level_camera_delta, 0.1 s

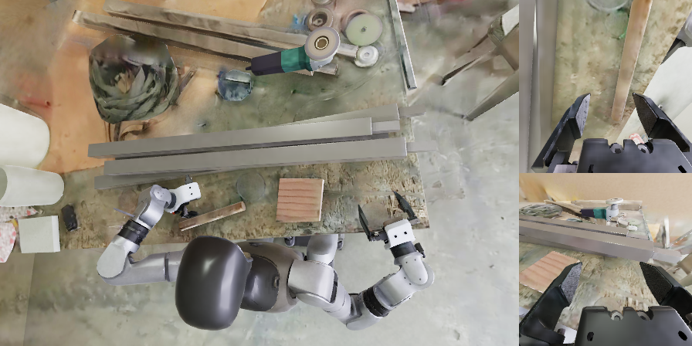R 72 710 9, -35 28 89, 93 3 36, 82. L -467 766 6, 12 99 -10, 38 -14 -91, 61. Camera 857, -30 94 12, 95 31 0

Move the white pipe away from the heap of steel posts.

L495521463484513508499
